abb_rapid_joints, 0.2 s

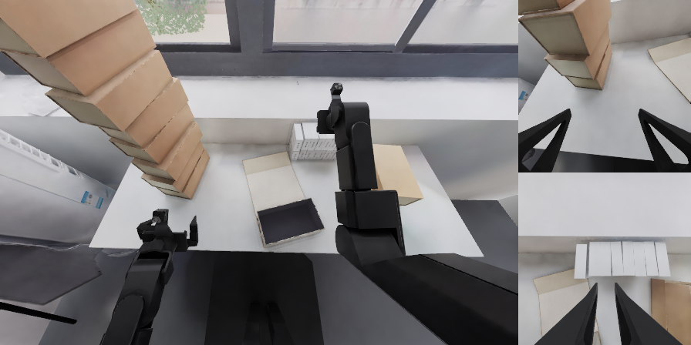R joints -23 2 3 -91 -2 -2 78, 645 -203 235, 59 -1 -81, 0 -100 1, 24. L joints -38 -8 6 119 1 1 -25, 342 274 148, 82 10 -56, 2 -99 -16, 99. Torso joints 12. Base. Camera 216 23 650, 50 0 -86, 0 -100 0
T_ROB_R: MoveAbsJ [-23.3,2.4,2.6,-90.9,-2.0,-2.4,77.8], vmax, fine, tool0;
T_ROB_R: g_MoveTo 24.4;
T_ROB_L: MoveAbsJ [-38.4,-7.9,5.6,118.7,0.9,1.5,-25.5], vmax, fine, tool0;
T_ROB_L: g_MoveTo 98.9;
Set_torso [12.0];
Set_base [0.0,0.0,0.0];

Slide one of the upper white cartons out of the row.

T_ROB_R: g_MoveTo 23.3;
Set_base [-0.1,-0.1,0.0];
